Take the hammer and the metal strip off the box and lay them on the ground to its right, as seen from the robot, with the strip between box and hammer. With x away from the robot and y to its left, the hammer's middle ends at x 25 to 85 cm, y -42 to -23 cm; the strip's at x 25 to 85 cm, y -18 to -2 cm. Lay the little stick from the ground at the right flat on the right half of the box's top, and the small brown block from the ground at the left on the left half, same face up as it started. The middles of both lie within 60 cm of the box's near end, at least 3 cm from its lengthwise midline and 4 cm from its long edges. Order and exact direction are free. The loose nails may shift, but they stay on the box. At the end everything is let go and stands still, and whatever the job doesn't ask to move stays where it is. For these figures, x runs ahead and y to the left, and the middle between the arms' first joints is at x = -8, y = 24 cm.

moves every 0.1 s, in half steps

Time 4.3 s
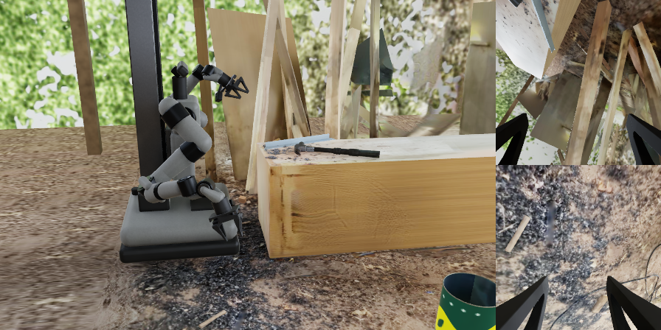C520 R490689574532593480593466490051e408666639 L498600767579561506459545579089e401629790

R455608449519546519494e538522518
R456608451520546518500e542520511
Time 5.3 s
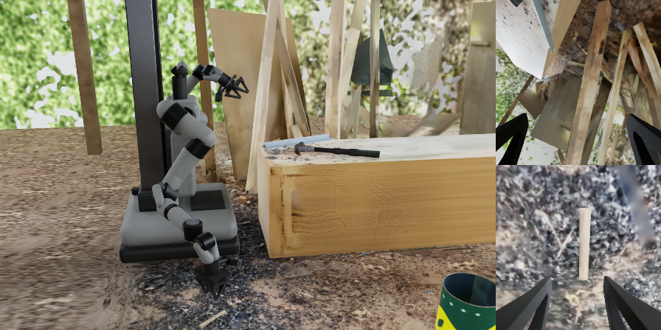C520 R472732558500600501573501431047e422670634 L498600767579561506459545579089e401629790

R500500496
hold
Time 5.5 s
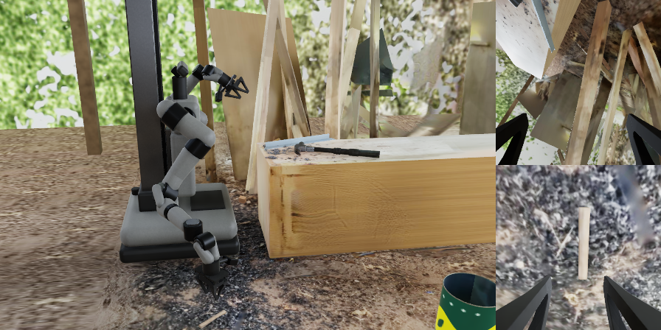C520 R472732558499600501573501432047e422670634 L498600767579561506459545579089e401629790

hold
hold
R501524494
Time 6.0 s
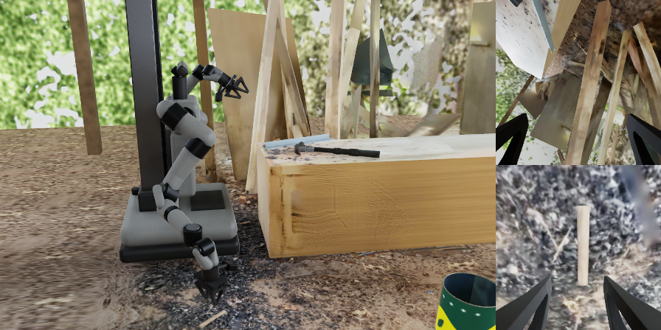C520 R472738557500600502572501431047e424669632 L498600767579561506459545579089e401629790

R508576493
R505560496
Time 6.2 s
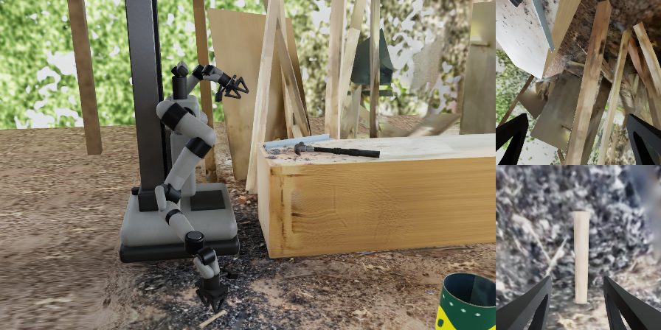C520 R472744556500600502572501431047e425669630 L498600767579561506459545579089e401629790

R502542496
R506524494
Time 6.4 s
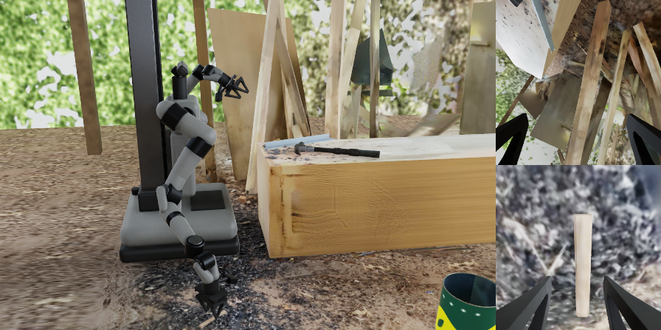C520 R472750556500600502572501431047e427669629 L498600767579561506459545579089e401629790

R506518497
R505512498
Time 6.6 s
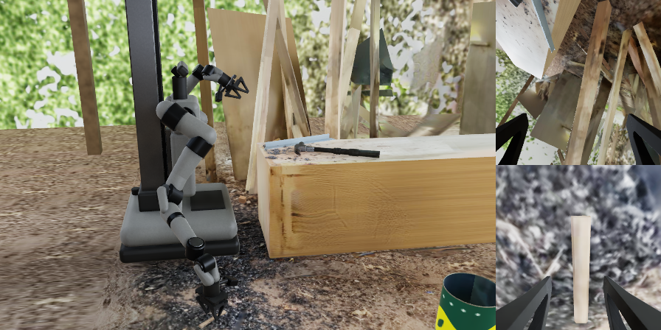C520 R472751556500600501572501431047e428669628 L498600767579561506459545579089e401629790

R504508500e498496492
R503504499500498500460
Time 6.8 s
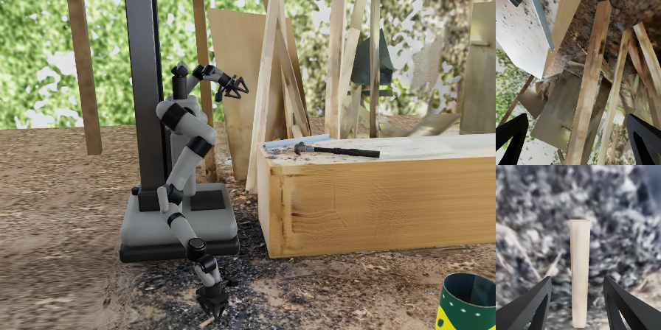C520 R473752556500600501573501432039e428669628 L498600767579561506459545579089e401629790

R501500498498500499460
R498500499498500499468
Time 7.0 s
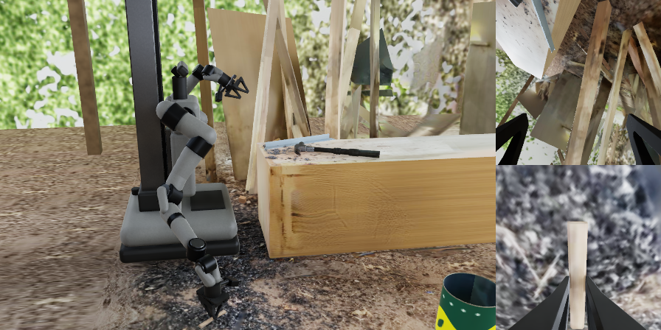C520 R473752556500600501573501432014e428668627 L498600767579561506459545579089e401629790

R497502501500500500487
R500500500500500500487
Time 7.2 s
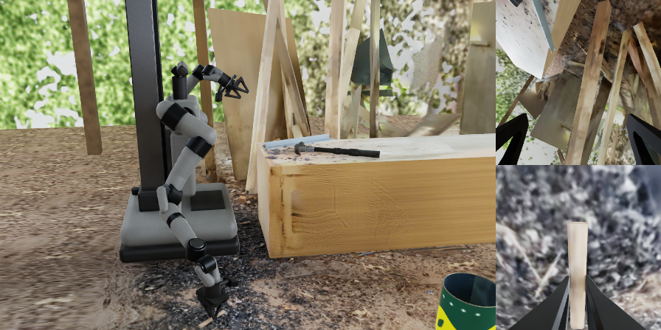C520 R472752556500600501573501432014e427668627 L498600767579561506459545579089e401629790

R500500500500500500487
R502484501
R500466500
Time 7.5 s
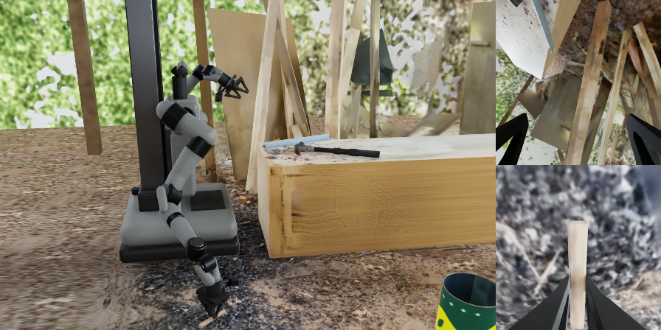C520 R473751556500600500574500432014e427668627 L498600767579561506459545579089e401629790

R501444498
R496438503
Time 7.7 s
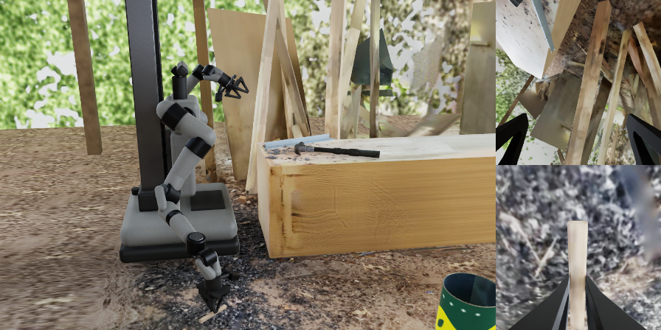C520 R474743555501600499574499433014e425668629 L498600767579561506459545579089e401629790

R495450504
R494460503
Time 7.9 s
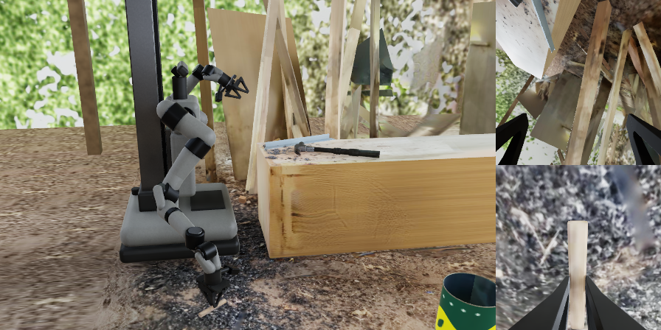C520 R474738555501600499574499433014e424668630 L498600767579561506459545579089e401629790

R494482506
R496494503
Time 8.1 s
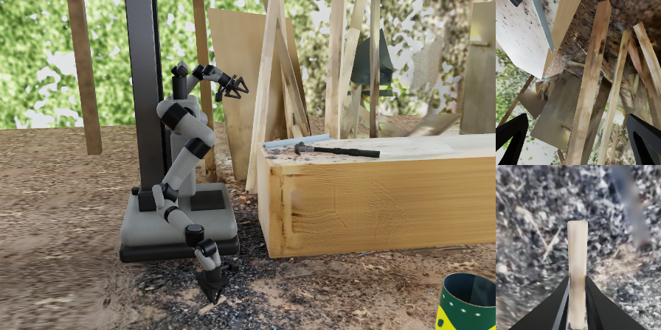C520 R474736555501600499574499433014e423668630 L498600767579561506459545579089e401629790

R496502503
R496502503
R498502504
R496502503
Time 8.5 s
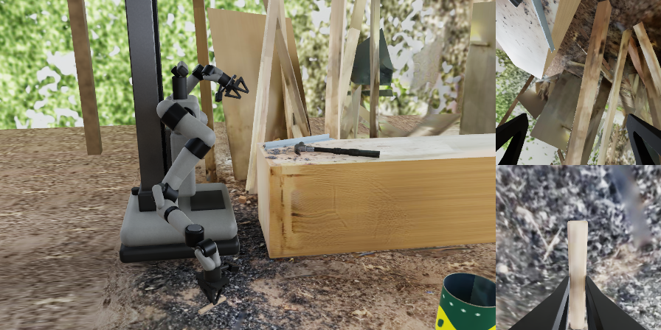C520 R473736555500600499574499433014e423668630 L498600767579561506459545579089e401629790

R498502504
hold
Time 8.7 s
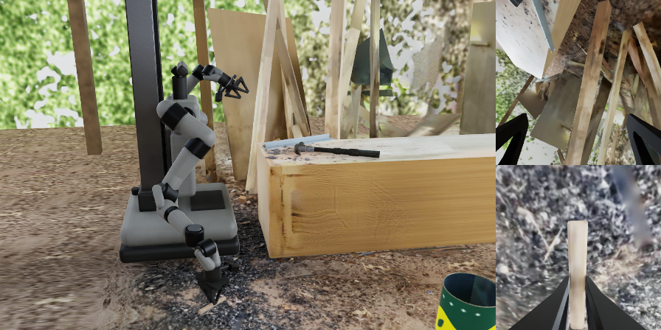C520 R473737555500600500574500432014e423668630 L498600767579561506459545579089e401629790

hold
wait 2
R521492507500490500490
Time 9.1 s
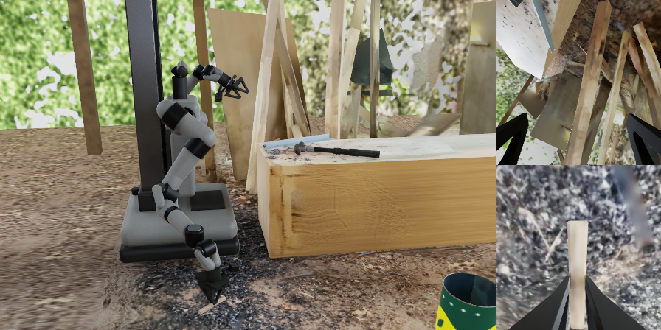C520 R473737555500600500574500432014e423669630 L498600767579561506459545579089e401629790

R543484516498478499490
R580468529497462496490
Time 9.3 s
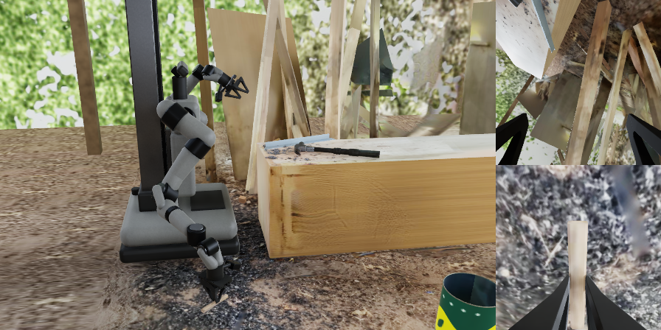C520 R475736557500600501576500435014e423669630 L498600767579561506459545579089e401629790

R603458537497450496490
R617448535498444495490e513480450
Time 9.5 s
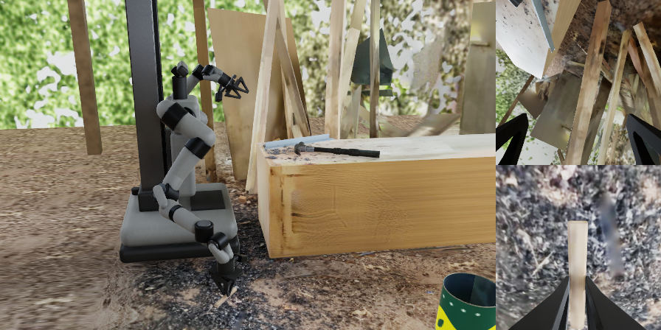C520 R487732563502600501588499453014e424667627 L498600767579561506459545579089e401629790

R623444538498444495490e518472437
R618440538496442495490
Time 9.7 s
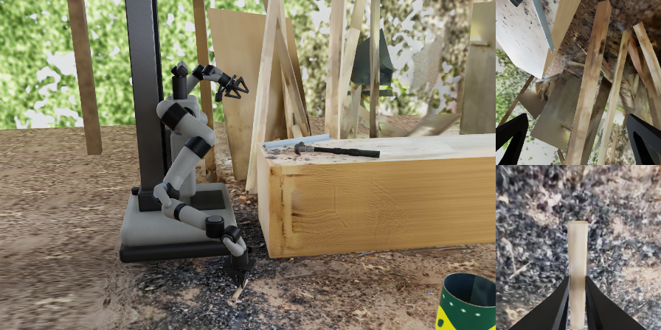C520 R499727567503600502596498471014e426665621 L498600767579561506459545579089e401629790

R618440542496442495490
R621440546498444495490
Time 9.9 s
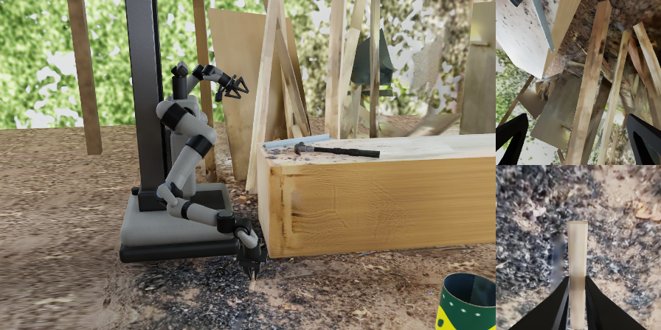C520 R510722572504600502599496490014e431662616 L498600767579561506459545579089e401629790

R621436544498444495490e558446425
R616434541498446495490e564430418
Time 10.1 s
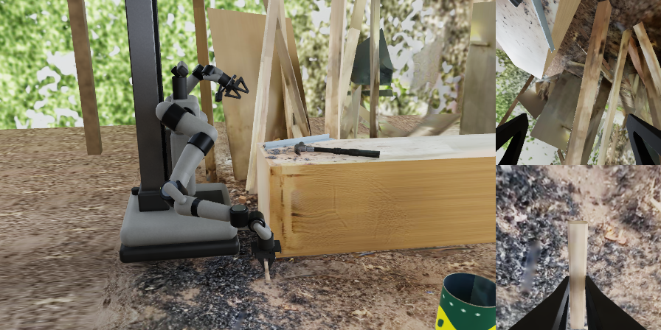C520 R521717578504600505599495510014e437658609 L498600767579561506459545579089e401629790

R611432539497446494490
R613428544498446495490
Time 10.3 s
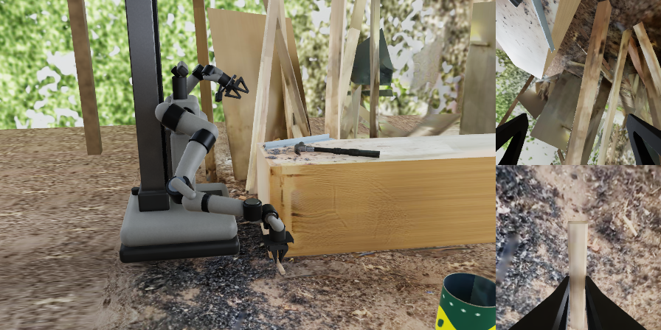C520 R531712583504600506596495528014e445651603 L498600767579561506459545579089e401629790

R614426549499448493490
R614418549500450491490e605402461
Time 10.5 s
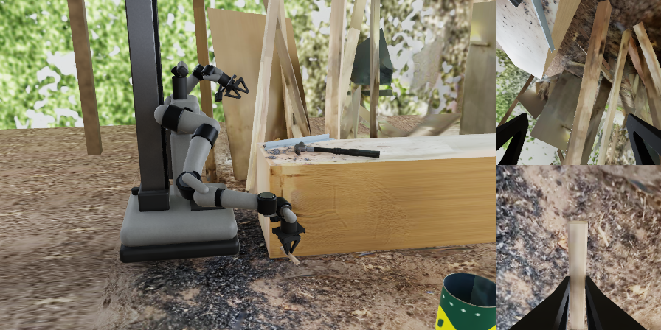C520 R542707590504600508589493545014e455644600 L498600767579561506459545579089e401629790

R613412551502452492490e612392476
R604404547499454493490
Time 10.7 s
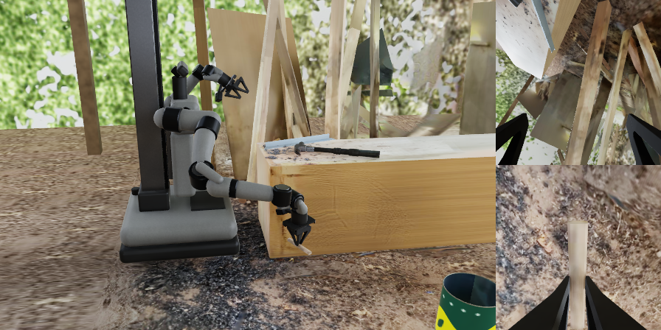C520 R550700595502600509580493560014e466635599 L498600767579561506459545579089e401629790

R610392549500458491490
R602394568502460492490
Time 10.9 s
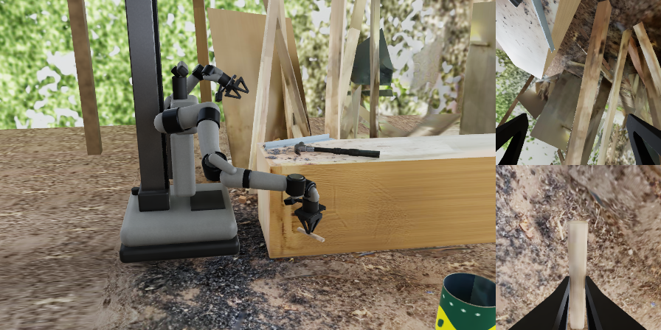C520 R560691600503599510570491571014e477628602 L498600767579561506459545579089e401629790

R590400577506462494490
R574396582506468494490e589414559
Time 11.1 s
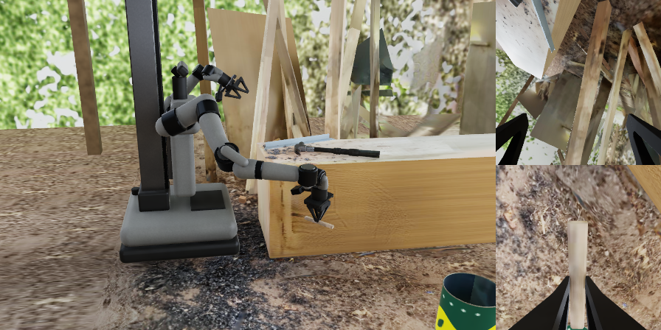C520 R567683607502599512561489579014e487621608 L498600767579561506459545579089e401629790

R561392585504474497490e572408556
R543380586505484496490
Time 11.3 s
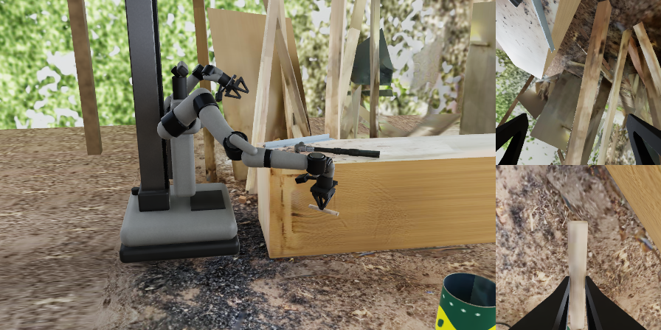C520 R572673617500599514554488583014e493613612 L498600767579561506459545579089e401629790

R522380586504492497490
R491388577500500500490
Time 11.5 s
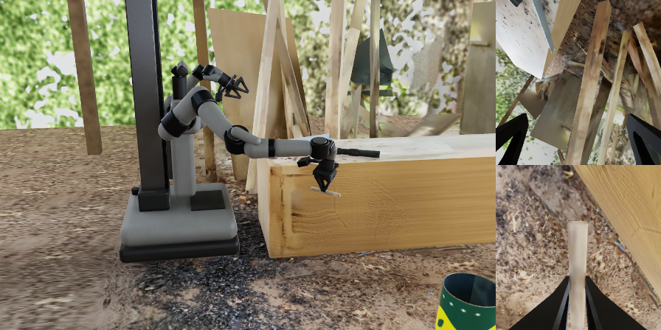C520 R574664627501598517551485585014e493609612 L498600767579561506459545579089e401629790

R474394557499512502490e457414457
R467396562497512501490e455406465
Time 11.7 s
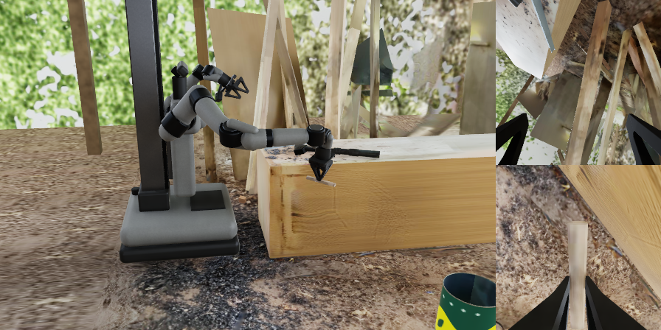C520 R569653635497599516555488582014e488600607 L498600767579561506459545579089e401629790

R473388567499514497490
R472388578500512496490
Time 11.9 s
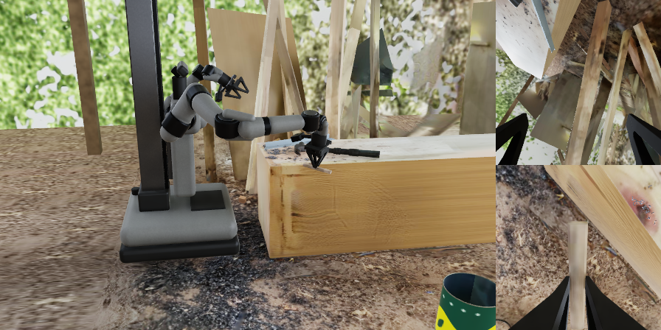C520 R567642643499599516559487579014e485593605 L498600767579561506459545579089e401629790

R465402583496512498490
R457424590494512499490
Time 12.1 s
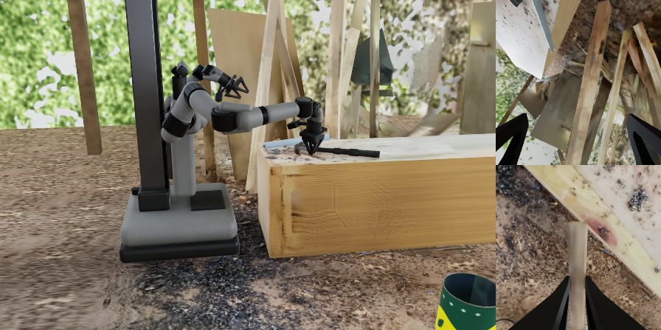C520 R563634652500599516563488576014e483587605 L498600767579561506459545579089e401629790

R452434599493512501490
R445464602488512501490
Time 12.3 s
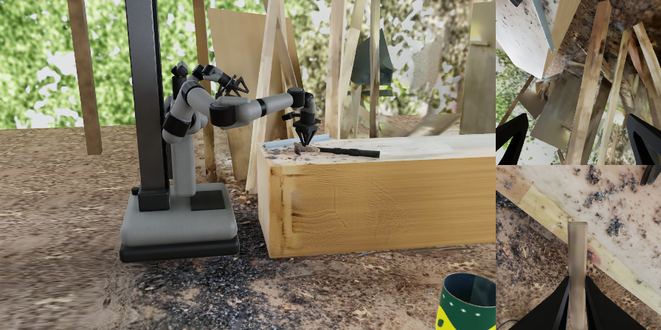C520 R558628662499599513568491573014e482583606 L498600767579561506459545579089e401629790

R445490604483512498490e504462527
R444526601482506500490e516474534
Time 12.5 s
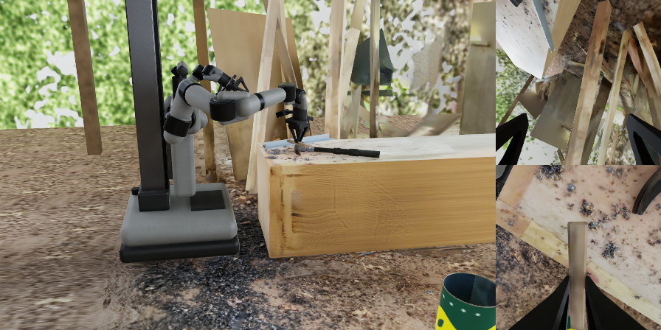C520 R551630671497600506571498570014e482580608 L498600767579561506459545579089e401629790

R454538591486504497490
R477548556491502495490
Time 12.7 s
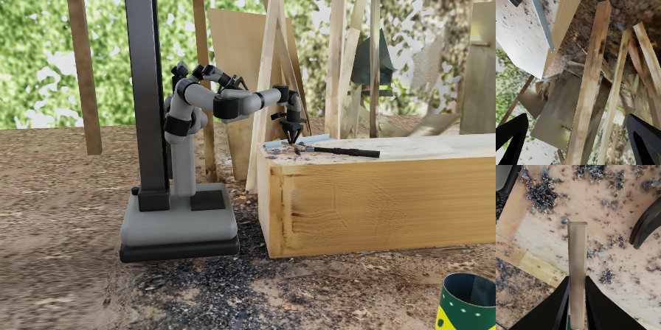C520 R546634679498600501572501569014e484580611 L498600767579561506459545579089e401629790

R490562527
R502558505
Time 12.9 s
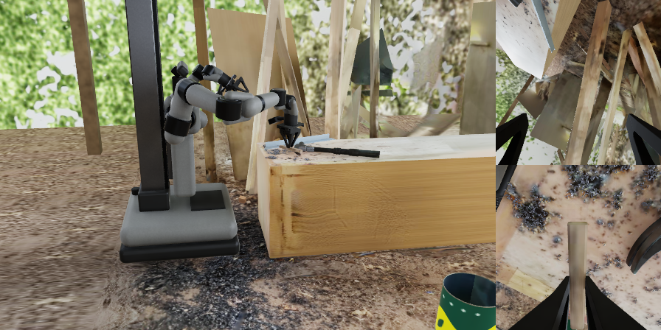C520 R545640682498600500572501570014e486582612 L498600767579561506459545579089e401629790

R501552498e502504505
R504532500e501494507
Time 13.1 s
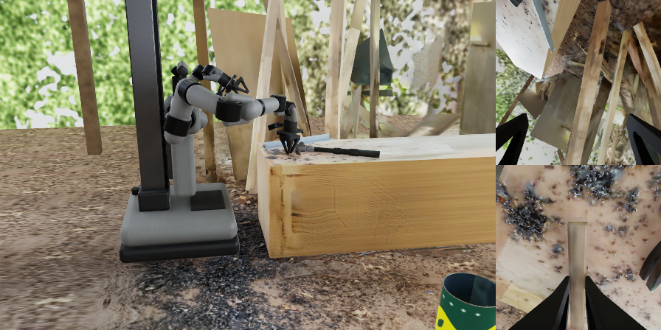C520 R545646681497600500572502569014e486582612 L498600767579561506459545579089e401629790

R508516498
R506502506
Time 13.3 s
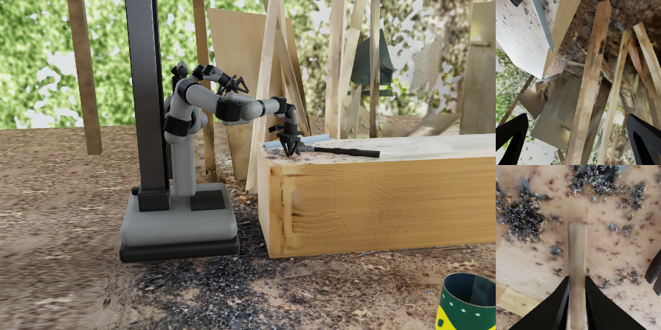C520 R545648681498600500573502569014e486582613 L498600767579561506459545579089e401629790

R505504503
R504504502501500498533
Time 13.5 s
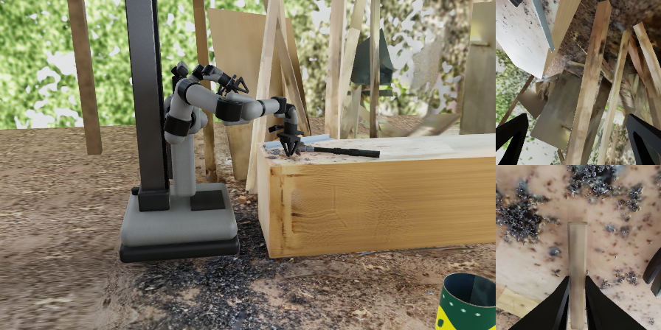C520 R546648681498600500573501569016e486582613 L498600767579561506459545579089e401629790

R504502500501500498533e498490504
R503500499501500498527e498490504
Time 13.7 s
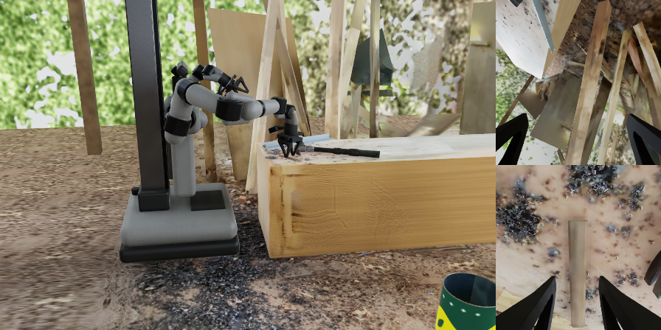C520 R546649681498600500573502568042e486582613 L498600767579561506459545579089e401629790

R504496500499500497507
R505494503
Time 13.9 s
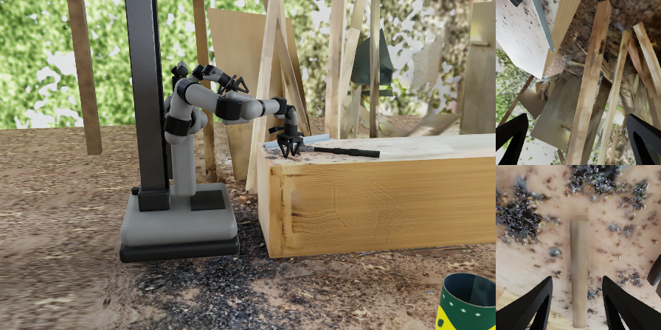C520 R546649681498600500573502568045e486581613 L498600767579561506459545579089e401629790

R503496504
hold
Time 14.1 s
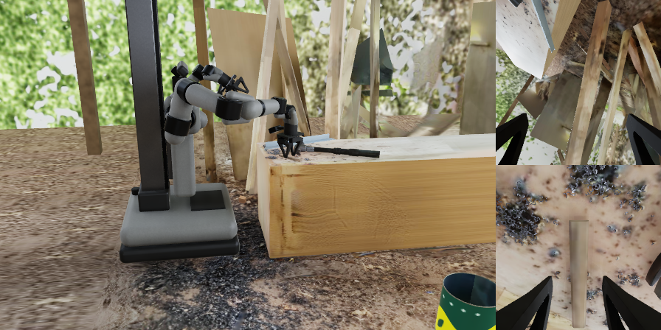C520 R546648681498600500573501568045e486581613 L498600767579561506459545579089e401629790

hold
hold
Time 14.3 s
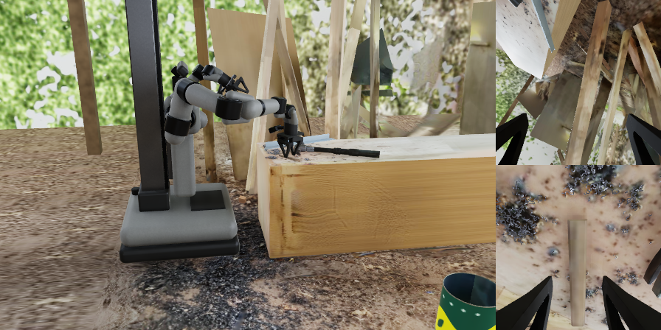C520 R546648681499600500573501568045e486581613 L498600767579561506459545579089e401629790

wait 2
R500478500
R500458500
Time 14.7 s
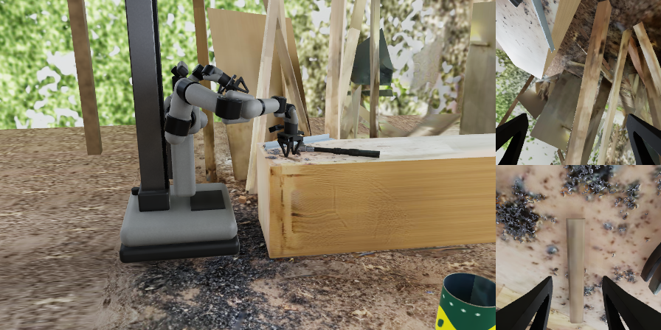C520 R546646681500600500573500568045e486580613 L498600767579561506459545579089e401629790

R505426503
R505412503498496499500
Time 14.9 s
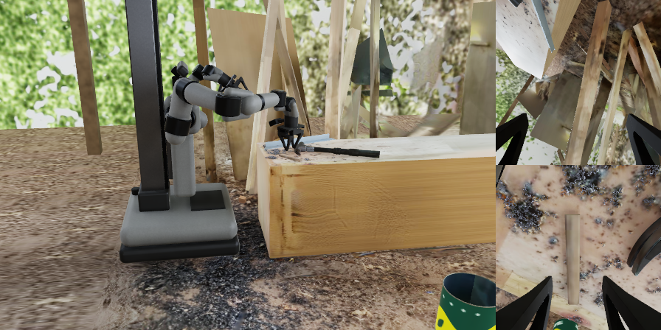C520 R547638682500600500572500569045e486578614 L498600767579561506459545579089e401629790

R533414520497480489507
R557426537493468483507
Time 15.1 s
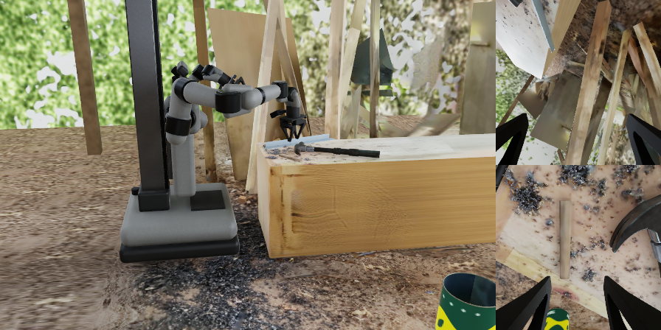C520 R551629684505600499566497575049e487576616 L498600767579561506459545579089e401629790

R575454558492462477508e542492561
R582476571490458476505e549500574
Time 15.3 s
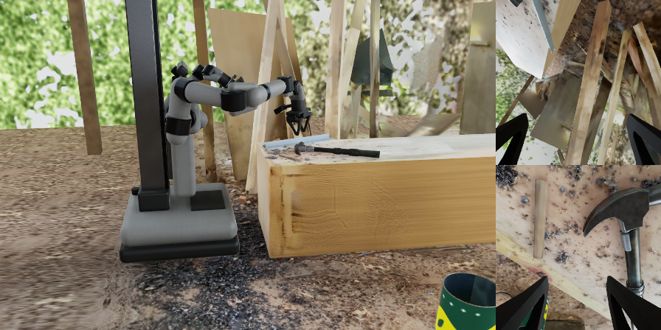C520 R559625690514599497555495583053e491576622 L498600767579561506459545579089e401629790

R582492571492460477500
R580500572495462479500
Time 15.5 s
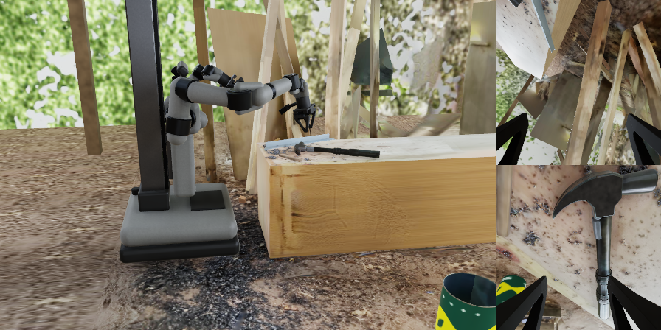C520 R568623697523597497542493591055e496577630 L498600767579561506459545579089e401629790

R559512554497472485500
R541518538498480490500
